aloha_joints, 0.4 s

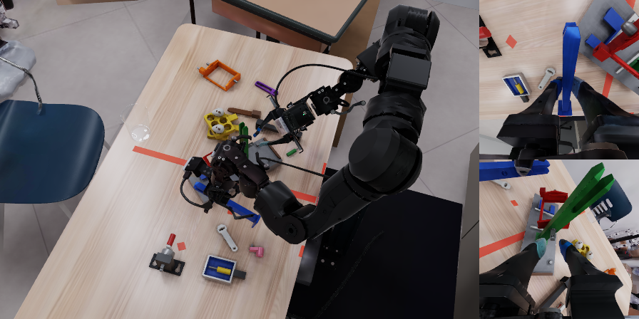R joints 1 42 -52 96 -3 -7 -9, 268 -64 119, 71 49 -50, 70 -52 49, 23. L joints -30 -18 38 73 -30 21 82, 316 118 92, 12 0 -99, -14 -99 -2, 14. Camera 99 646 1151, 16 -52 -84, -95 -30 0
[-0.527, -0.314, 0.665, 1.267, -0.522, 0.361, 1.423, 0.15, 0.023, 0.738, -0.908, 1.684, -0.057, -0.120, -0.162, 0.25]

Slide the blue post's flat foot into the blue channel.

[-0.329, -0.515, 0.626, 1.591, -0.540, 0.175, 0.864, 0.00, 0.023, 0.738, -0.908, 1.684, -0.057, -0.120, -0.162, 0.25]
